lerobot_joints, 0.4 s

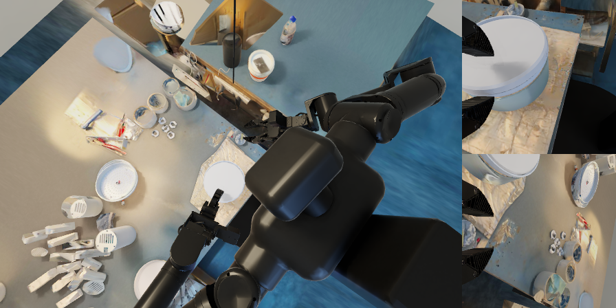R joints 50 -62 13 -133 -30 5 -13, 252 -163 137, 66 48 -57, 58 -81 0, 41. L joints 99 104 40 -140 -54 8 -26, 178 121 120, 13 -50 -86, -23 82 -52, 53. Camera 119 109 1140, 13 -16 -98, -78 -63 0
{"right_j1.pos": 50.1, "right_j2.pos": -62.1, "right_j3.pos": 12.6, "right_j4.pos": -133.3, "right_j5.pos": -29.9, "right_j6.pos": 4.9, "right_j7.pos": -13.2, "right_grip.pos": 39, "left_j1.pos": 99.4, "left_j2.pos": 104.2, "left_j3.pos": 40.0, "left_j4.pos": -139.8, "left_j5.pos": -53.6, "left_j6.pos": 7.9, "left_j7.pos": -26.4, "left_grip.pos": 50}

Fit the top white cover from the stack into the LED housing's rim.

{"right_j1.pos": 50.1, "right_j2.pos": -62.1, "right_j3.pos": 12.6, "right_j4.pos": -133.3, "right_j5.pos": -29.9, "right_j6.pos": 4.9, "right_j7.pos": -13.2, "right_grip.pos": 40, "left_j1.pos": 94.0, "left_j2.pos": 83.3, "left_j3.pos": 39.1, "left_j4.pos": -133.5, "left_j5.pos": -61.8, "left_j6.pos": -15.0, "left_j7.pos": -7.9, "left_grip.pos": 52}
